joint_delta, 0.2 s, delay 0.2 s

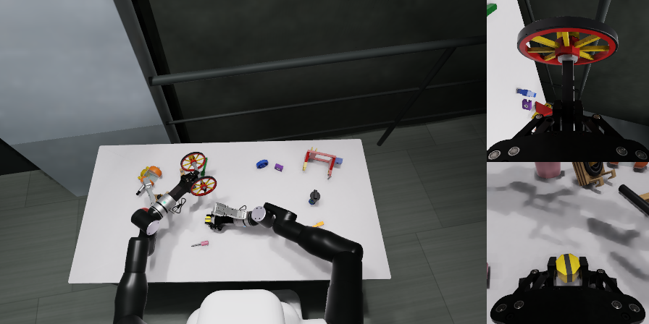R joints 55 19 -90 -68 47 3 20, 441 117 17, 19 84 -51, 98 -22 0, 25. L joints -15 30 8 -87 -134 33 25, 571 152 180, 75 -64 -16, 23 2 97, 12. Camera 50 -2 1277, 46 -3 -89, -6 -100 0

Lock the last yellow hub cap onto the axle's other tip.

R515568514405500486491482 L504478477500514515516488
